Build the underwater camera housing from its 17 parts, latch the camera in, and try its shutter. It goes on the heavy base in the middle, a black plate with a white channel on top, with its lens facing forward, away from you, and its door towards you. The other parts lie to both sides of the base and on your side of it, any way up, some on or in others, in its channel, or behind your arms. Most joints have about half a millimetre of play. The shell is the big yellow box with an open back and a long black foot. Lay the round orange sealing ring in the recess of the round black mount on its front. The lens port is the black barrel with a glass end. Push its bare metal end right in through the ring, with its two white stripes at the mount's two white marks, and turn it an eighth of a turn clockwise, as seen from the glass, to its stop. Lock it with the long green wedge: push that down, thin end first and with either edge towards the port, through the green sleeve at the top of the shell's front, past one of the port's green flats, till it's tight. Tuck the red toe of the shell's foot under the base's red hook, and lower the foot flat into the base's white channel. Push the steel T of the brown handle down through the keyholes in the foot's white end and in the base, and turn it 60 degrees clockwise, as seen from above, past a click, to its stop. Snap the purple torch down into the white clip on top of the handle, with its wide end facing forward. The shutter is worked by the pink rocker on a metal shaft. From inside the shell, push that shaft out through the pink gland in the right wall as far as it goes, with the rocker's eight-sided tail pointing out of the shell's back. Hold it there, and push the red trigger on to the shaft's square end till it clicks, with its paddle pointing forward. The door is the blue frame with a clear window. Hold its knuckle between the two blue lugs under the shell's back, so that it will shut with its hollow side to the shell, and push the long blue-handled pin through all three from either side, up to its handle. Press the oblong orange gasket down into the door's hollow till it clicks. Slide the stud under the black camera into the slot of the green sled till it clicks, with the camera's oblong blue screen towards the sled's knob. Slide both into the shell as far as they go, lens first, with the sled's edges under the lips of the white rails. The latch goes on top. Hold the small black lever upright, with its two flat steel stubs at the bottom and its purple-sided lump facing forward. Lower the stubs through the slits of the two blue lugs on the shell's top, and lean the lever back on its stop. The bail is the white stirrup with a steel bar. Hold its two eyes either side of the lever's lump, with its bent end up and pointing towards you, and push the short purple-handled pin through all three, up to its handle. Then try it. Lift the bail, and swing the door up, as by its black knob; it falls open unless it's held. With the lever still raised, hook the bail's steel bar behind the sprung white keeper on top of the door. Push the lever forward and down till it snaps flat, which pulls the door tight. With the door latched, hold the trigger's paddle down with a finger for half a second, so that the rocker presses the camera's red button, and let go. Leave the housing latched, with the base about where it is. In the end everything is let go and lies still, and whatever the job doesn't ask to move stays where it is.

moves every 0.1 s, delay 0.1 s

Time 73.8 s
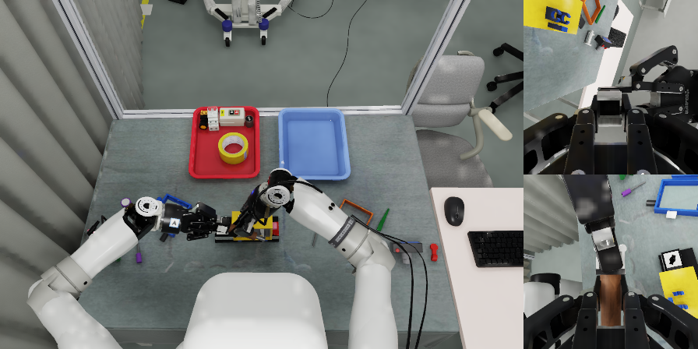C560 R483757351444580478515535592023e562724321 L479753354594535501467590472024e391725302

L500500499500500500479
L500500500500500500479
L500500500500500499479
hold
hold
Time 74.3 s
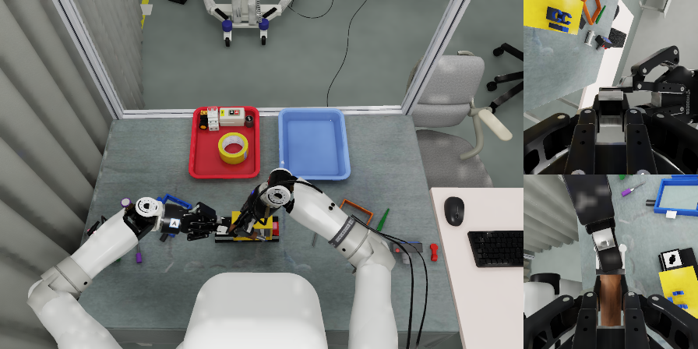C560 R483757351444580478515535592023e563724321 L479753354594534501467590472022e391725302

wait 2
R500500500500500500514
R500500500500500500510
R500500500500500500508
hold
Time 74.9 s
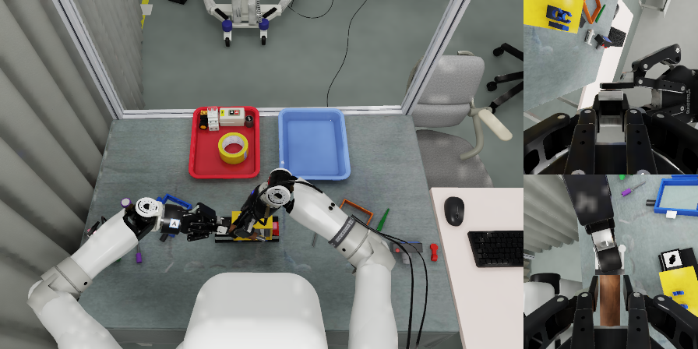C560 R483757351444580478515535592032e563723321 L479754354594534500467590471022e391725302

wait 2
R504494501
R508489503
R514481507
R517476508e514476505
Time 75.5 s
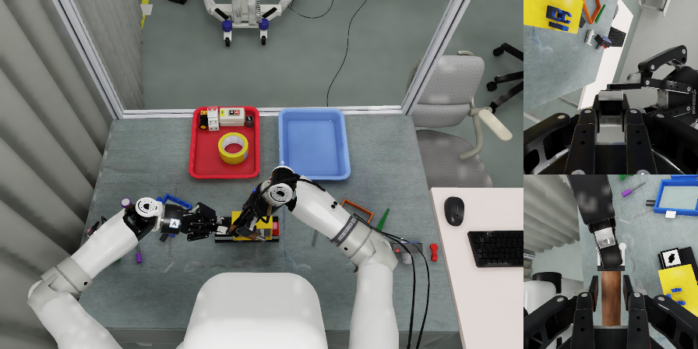C560 R485754352444580478515536592032e564722321 L479754354594534500468590471022e391725302

R511484506e511480504
R505495503
hold
hold
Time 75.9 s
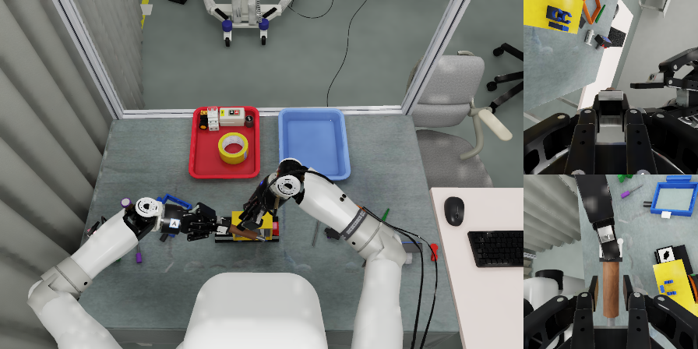C560 R488749353444580478514535592032e568717322 L479754354594534500468590471022e391725302

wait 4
R513503507498507503500
R526506513496515507500
R541514517494524511500 L498505503504502507490
R548518518494529513500 L495510507508505514490
